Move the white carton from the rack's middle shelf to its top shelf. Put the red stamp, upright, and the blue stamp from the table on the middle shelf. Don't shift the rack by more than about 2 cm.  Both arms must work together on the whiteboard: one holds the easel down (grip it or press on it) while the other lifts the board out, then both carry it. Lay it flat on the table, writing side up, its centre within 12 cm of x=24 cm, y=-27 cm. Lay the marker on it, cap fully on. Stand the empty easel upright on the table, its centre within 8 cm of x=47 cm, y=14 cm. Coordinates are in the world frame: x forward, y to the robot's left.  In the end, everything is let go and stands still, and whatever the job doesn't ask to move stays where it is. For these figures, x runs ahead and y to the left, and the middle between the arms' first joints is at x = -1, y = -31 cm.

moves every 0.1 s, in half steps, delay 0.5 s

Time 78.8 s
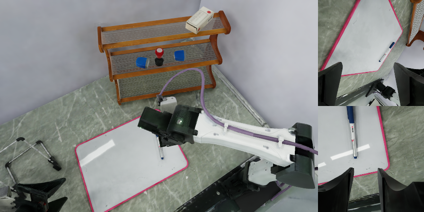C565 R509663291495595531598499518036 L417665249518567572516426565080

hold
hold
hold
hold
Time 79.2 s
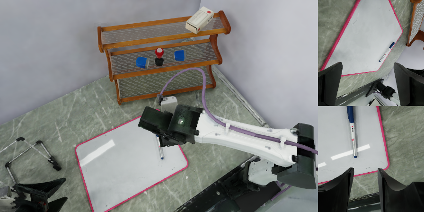C565 R509663291495595531598499518036 L417665249518567572516426565080

hold
hold
hold
hold
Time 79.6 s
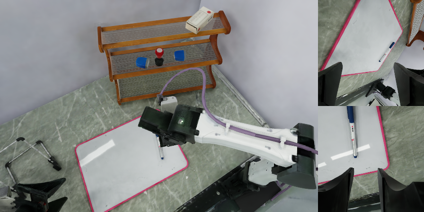C565 R509663291495595531598499518036 L417665249518567572516426565080

hold
hold
hold
hold
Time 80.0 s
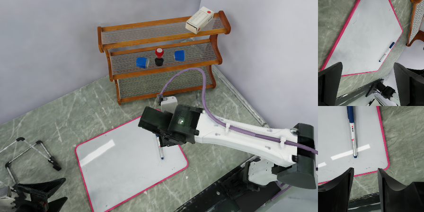C565 R509663291495595531598499518036 L417665249518567572516426565080

done
